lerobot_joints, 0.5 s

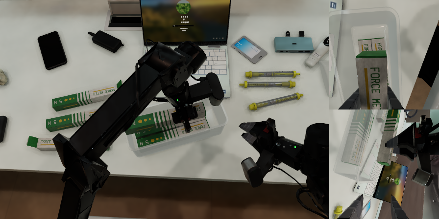R joints 15 57 31 1 -35 -105, 282 -131 181, 57 74 -37, 24 28 93, 37. L joints -38 126 129 -85 6 37, 347 17 150, 3 -18 -98, -97 -25 1, 32. Camera 3 4 850, 45 9 -89, 5 -100 -7
{"right_j1.pos": 15.1, "right_j2.pos": 56.7, "right_j3.pos": 31.2, "right_j4.pos": 0.8, "right_j5.pos": -35.4, "right_j6.pos": -104.6, "right_grip.pos": 42, "left_j1.pos": -38.1, "left_j2.pos": 125.8, "left_j3.pos": 129.5, "left_j4.pos": -85.3, "left_j5.pos": 6.3, "left_j6.pos": 37.4, "left_grip.pos": 36}

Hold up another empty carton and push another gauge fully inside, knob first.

{"right_j1.pos": 9.5, "right_j2.pos": 55.1, "right_j3.pos": 35.7, "right_j4.pos": -13.5, "right_j5.pos": -37.4, "right_j6.pos": -110.8, "right_grip.pos": 43, "left_j1.pos": -38.7, "left_j2.pos": 130.7, "left_j3.pos": 136.5, "left_j4.pos": -87.6, "left_j5.pos": 5.1, "left_j6.pos": 33.7, "left_grip.pos": 31}
